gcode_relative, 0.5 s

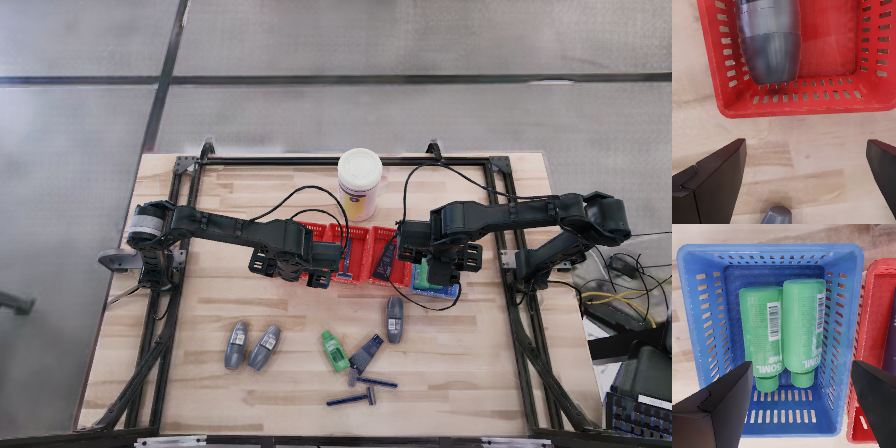R 22 -219 106, 1 0 -100, 17 99 0, 53. L -12 120 95, 3 7 -100, -22 -97 -7, 63. Camera -302 3 1050, 41 1 -91, 0 -100 -1

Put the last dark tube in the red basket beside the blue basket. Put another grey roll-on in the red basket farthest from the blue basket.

T1 G91 G1 X0.0 Y0.0 Z0.0 A0.0 B0.0 C0.0 S53.1
T2 G91 G1 X-134.9 Y57.4 Z-19.6 A-3.2 B1.1 C-9.9 S63.1
